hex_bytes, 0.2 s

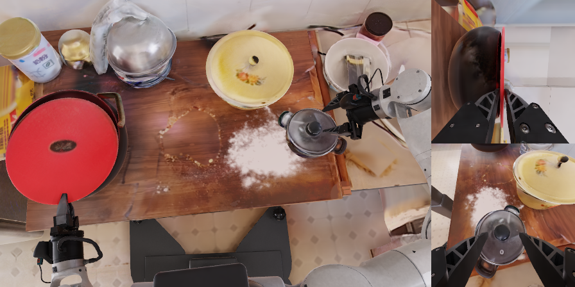R 312 888 340, -57 82 4, 7 0 100, 60. L -392 902 127, -20 1 98, 0 -100 1, 8. Camera 1032, 0 96 30, 100 0 0

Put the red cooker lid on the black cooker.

8008008008008008004398037C8800800800800FFF
